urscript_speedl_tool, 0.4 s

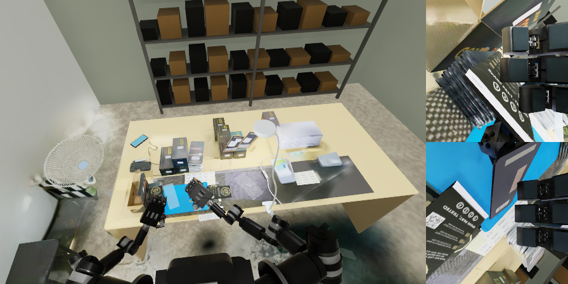R -163 1252 676, 5 88 48, 18 46 -87, 28, tips -111 -68 128, -101 -101 126, -76 -119 127, -54 -138 121. L -385 1246 614, -26 68 69, -15 -73 66, 0, tips -108 76 122, -90 84 97, -55 89 105, -34 108 99. Camera 1317, -3 73 68, 100 3 0

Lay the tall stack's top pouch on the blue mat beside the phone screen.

speedl(in_tool([-0.015, 0.107, -0.001, 0.10, 0.01, 0.01]), a=5) # right
rq_move(189) # right
set_thumb([0.000, 0.000, 0.000]) # right
set_index([-0.003, -0.004, 0.003]) # right
set_middle([-0.003, -0.004, 0.002]) # right
set_ring([-0.003, -0.005, 0.002]) # right
speedl(in_tool([-0.045, 0.043, -0.051, 0.00, 0.00, 0.00]), a=5) # left
rq_move(255) # left
set_thumb([0.000, 0.000, 0.000]) # left
set_index([0.000, 0.000, 0.000]) # left
set_middle([0.000, 0.000, 0.000]) # left
set_ring([0.000, 0.000, 0.000]) # left
